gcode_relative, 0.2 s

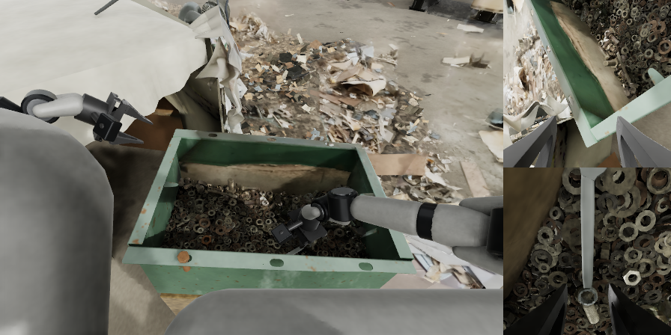R 423 -78 97, -8 13 -99, 87 49 0, 34. L 544 326 415, 26 -68 -69, -53 50 -69, 49. Base. Camera 63 58 786, 69 1 -72, 0 -100 -1

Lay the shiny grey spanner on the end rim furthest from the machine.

T1 G91 G1 X-5.1 Y-1.5 Z-25.1 A-1.0 B0.7 C0.0 S35.9
T2 G91 G1 X0.0 Y0.0 Z0.0 A0.0 B0.0 C0.0 S50.5
